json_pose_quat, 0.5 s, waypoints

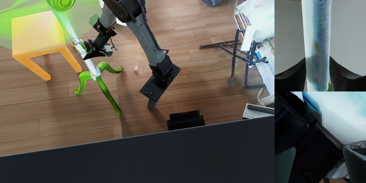R 279 -254 319, 85 1 -53, 1 -100 0, 87. L -420 185 -13, -20 -80 -57, 95 -29 6, 37. Camera 91 -3 698, -21 27 -94, 79 61 0
{"right": {"position": [0.279, -0.254, 0.319], "rotation": [0.001, -0.875, -0.003, -0.484], "gripper": 0.087}, "left": {"position": [-0.420, 0.185, -0.013], "rotation": [0.298, 0.720, 0.515, -0.355], "gripper": 0.037}}

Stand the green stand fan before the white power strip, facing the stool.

{"left": {"position": [-0.435, 0.219, 0.104], "rotation": [0.290, 0.684, 0.496, -0.450], "gripper": 0.000}}
